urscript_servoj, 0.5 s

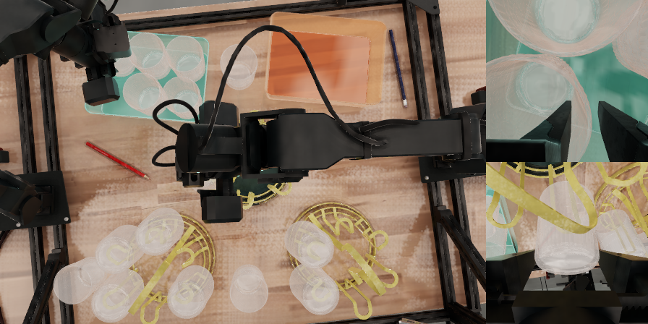R joints -4 122 119 -55 -6 3, 22 73 206, -7 53 -85, -99 7 12, 71. L joints 61 102 71 -54 7 49, 262 252 87, 1 -14 -99, -100 -10 0, 17. Camera 0 9 799, 4 -1 -100, -11 -99 1
servoj([-0.0690, 2.1214, 2.0805, -0.9653, -0.1115, 0.0575]) # right
rq_move(28) # right
servoj([1.0687, 1.7724, 1.2317, -0.9390, 0.1244, 0.8540]) # left
rq_move(199) # left

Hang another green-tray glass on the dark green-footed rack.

servoj([-0.0361, 2.1757, 2.1172, -1.0004, -0.0456, 0.0532]) # right
rq_move(72) # right
servoj([1.0652, 1.7747, 1.2326, -0.9370, 0.1178, 0.8479]) # left
rq_move(255) # left
